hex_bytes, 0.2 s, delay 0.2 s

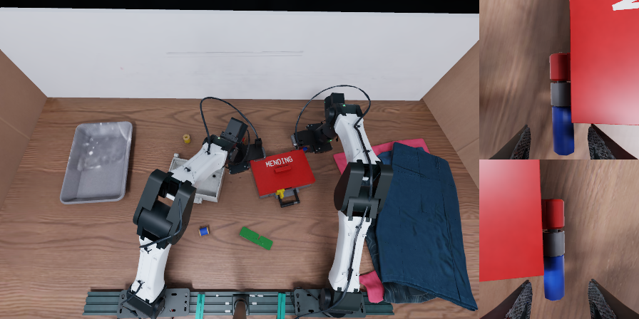R 258 819 464, -28 95 12, -24 -19 95, 36. L 28 823 404, 35 90 26, 23 19 -95, 37. Camera 876, 1 89 45, 100 -1 0

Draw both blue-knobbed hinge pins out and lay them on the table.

7FC8047FF80080080096980080080080080080097B
